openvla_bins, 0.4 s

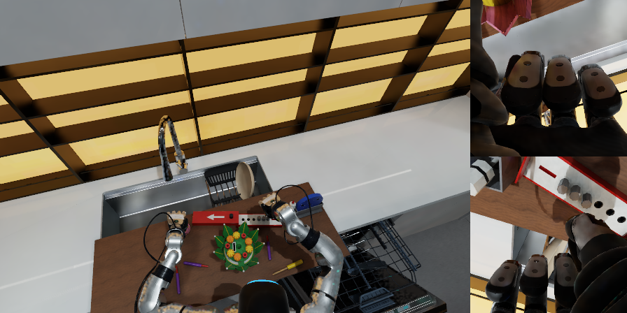R 128 218 941, 3 73 69, 44 61 -66, 3, tips 16 -98 138, 12 -110 135, 12 -90 92, 28 -90 92, 44 -95 87. L -226 282 1001, -16 61 78, -7 -79 61, 65, tips -14 73 140, -15 157 134, 0 97 84, 14 99 85, 28 102 82. Camera 1038, -1 -63 -78

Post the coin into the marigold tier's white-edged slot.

103 138 108 135 88 89 0 128 128 128 128 128 128 128 128 128 128 128 128 128 128 128 128 128 128 128 128 128 191 128 128 128 128 128 128 128 128 128 128 128 128 128 128 128
